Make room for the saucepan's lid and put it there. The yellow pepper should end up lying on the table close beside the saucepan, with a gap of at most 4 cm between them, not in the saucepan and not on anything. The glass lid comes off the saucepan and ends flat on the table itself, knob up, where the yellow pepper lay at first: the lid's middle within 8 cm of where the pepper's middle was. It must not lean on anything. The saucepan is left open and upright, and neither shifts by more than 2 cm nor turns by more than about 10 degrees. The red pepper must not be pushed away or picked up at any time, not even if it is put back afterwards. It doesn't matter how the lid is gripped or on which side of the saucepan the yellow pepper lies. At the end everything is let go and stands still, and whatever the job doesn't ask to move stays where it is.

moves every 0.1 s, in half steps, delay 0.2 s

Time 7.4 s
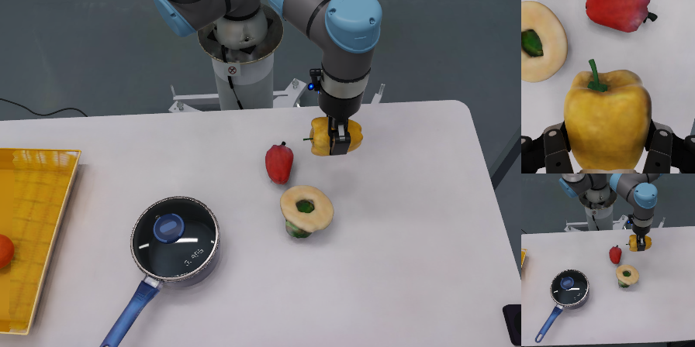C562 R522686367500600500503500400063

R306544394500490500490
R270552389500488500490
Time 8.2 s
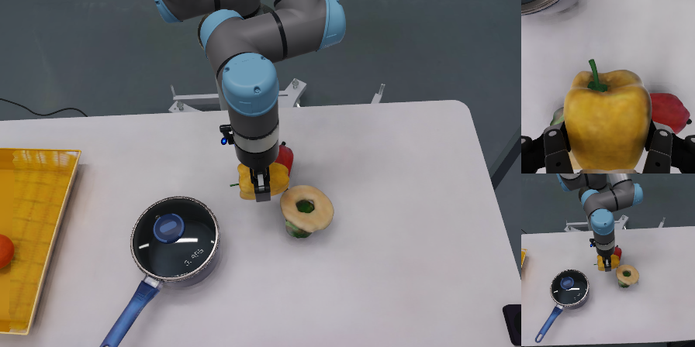C562 R484695348500600500510500401063

R463508492
R483504496
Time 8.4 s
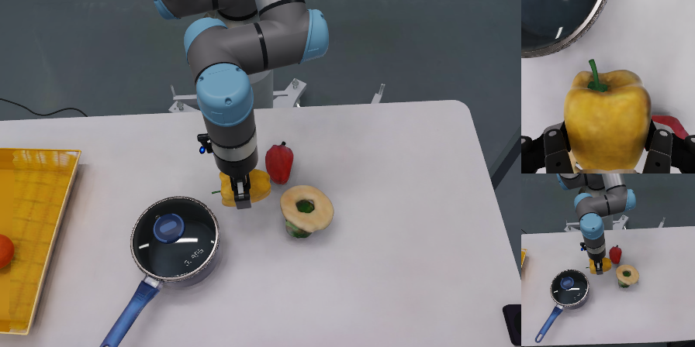C562 R476697346500600500511500401063

R491502498
R496500499
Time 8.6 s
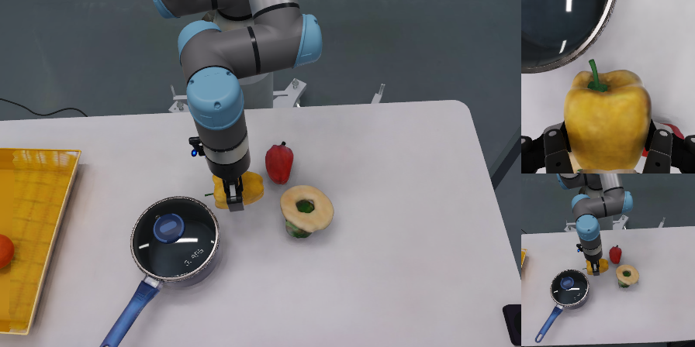C562 R473697345500600500512500401063

hold
hold
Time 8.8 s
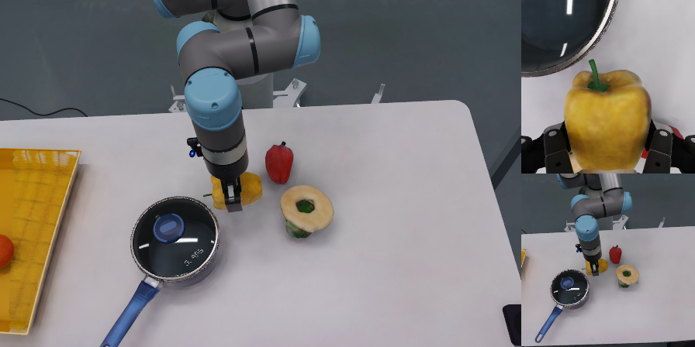C562 R473697345500600500512500401063

hold
hold
